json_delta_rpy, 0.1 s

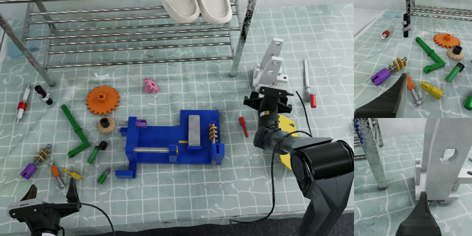R 466 -308 74, 89 -26 -37, -27 -96 2, 59. L 175 314 135, 93 10 -35, 12 -99 4, 95. Camera -8 -1 899, 43 -1 -90, -5 -100 -1

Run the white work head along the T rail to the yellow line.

{}
